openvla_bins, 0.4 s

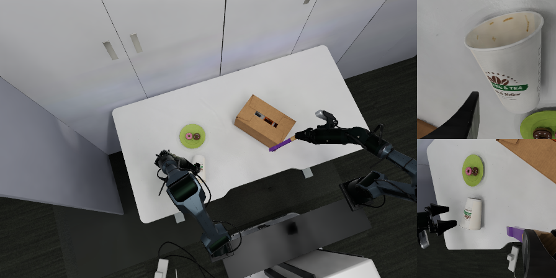R 352 -12 1180, -68 0 73, 72 14 68, 16. L -89 124 1357, 35 20 92, -89 -23 39, 99. Camera 1455, 0 -28 -96

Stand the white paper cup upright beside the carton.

128 128 128 128 128 128 0 132 141 133 123 126 105 255
